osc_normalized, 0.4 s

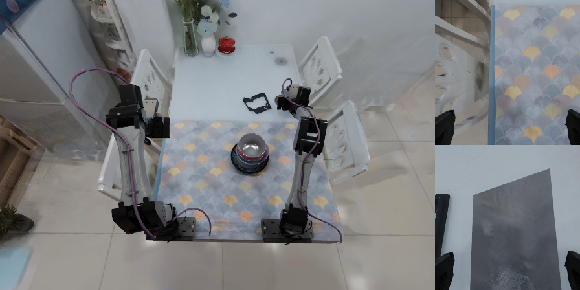R 675 -321 49, 82 12 -56, 12 -99 -3, 89. L 270 273 325, 48 0 -88, 0 -100 1, 90. Camera -191 31 976, 52 2 -85, 2 -100 -1

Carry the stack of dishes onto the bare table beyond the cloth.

[-0.160, 0.015, 0.082, 0.059, 0.063, -0.005, -1.00, 0.000, 0.000, 0.000, 0.000, 0.000, 0.000, -1.00]
